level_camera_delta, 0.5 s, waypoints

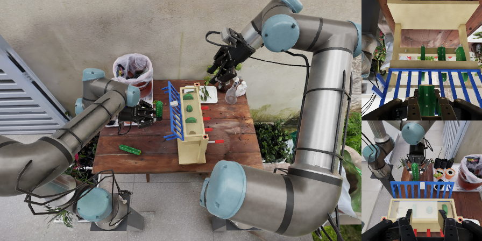R 115 549 524, -55 84 -4, -7 1 100, 48. L -92 741 476, 96 28 7, -7 0 100, 27. Camera 1036, 0 85 52, 100 0 0

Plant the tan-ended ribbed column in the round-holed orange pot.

R498499500500500500499 L593400538496500566499
